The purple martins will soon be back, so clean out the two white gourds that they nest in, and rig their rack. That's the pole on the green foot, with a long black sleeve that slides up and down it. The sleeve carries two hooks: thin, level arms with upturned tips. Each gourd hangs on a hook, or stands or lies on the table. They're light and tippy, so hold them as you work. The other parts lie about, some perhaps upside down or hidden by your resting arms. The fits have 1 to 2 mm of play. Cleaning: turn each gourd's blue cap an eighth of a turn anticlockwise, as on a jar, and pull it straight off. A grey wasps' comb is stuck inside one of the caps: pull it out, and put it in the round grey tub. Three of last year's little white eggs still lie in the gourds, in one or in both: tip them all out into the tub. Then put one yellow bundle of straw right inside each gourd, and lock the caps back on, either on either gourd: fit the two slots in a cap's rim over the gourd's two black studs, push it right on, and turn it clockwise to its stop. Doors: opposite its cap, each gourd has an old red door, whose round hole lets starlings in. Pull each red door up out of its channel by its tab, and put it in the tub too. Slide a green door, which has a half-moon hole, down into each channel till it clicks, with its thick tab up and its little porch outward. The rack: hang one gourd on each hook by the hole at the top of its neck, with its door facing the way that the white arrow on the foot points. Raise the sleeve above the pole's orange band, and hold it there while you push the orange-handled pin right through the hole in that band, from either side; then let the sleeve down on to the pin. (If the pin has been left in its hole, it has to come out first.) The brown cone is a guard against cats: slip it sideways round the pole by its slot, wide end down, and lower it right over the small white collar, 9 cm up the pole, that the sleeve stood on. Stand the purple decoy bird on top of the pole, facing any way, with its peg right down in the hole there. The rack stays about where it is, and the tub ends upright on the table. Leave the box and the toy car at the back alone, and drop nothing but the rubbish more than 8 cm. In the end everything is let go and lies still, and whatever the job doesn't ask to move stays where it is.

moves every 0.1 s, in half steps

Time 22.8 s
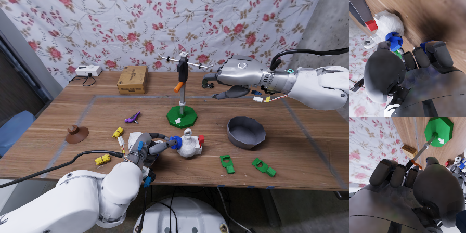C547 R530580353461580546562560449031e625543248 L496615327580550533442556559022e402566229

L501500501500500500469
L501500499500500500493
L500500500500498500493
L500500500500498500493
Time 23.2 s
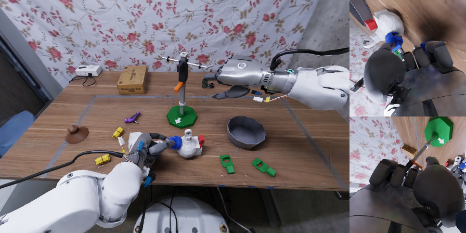C547 R530580353461580546562560449031e625543248 L496615327580550533441556559011e402567229

hold
hold
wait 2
R500500500500500500507 L500494500
R500500500500500500507 L500490500
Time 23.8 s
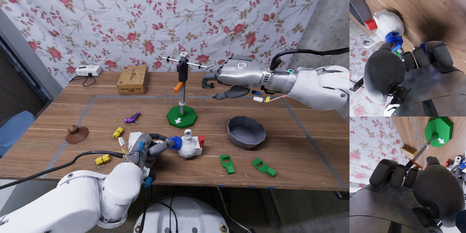C547 R530580353461580546562560449036e625543248 L496615326580550533441556558011e403567229

L501472501
L500458503e518518476
R499500499 L497448514511520503493e486488486
R497500497499500501500 L496450521517538505493
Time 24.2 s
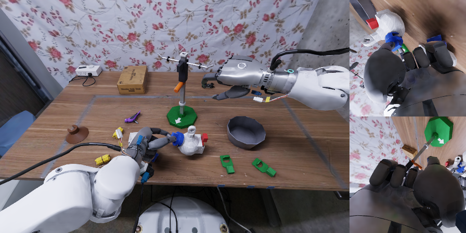C547 R530580353461580546562560449037e625543248 L498608327583549526447554566011e401565228

R474508466475496523500 L480464528524554515493
R450516437454492544500 L475466537533564518493
R443532424444490551500 L466474540534566522493
R441534423443492553500 L466480540531566522493
